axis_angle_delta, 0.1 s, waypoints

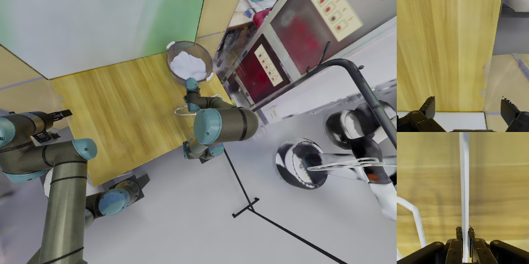R 384 -419 44, -4 -37 -93, 100 -3 -3, 9. L 473 354 291, 49 -2 -87, 2 100 -1, 87. Camera 54 7 990, 10 -31 -95, -45 -86 23

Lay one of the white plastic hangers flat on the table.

right position: 0.0 0.2 -2.0; rotation: -0.97 0.06 -0.25 0.3; gripper: 0.0
left position: 0.0 0.0 0.0; rotation: -0.49 0.75 0.45 0.2; gripper: 8.8
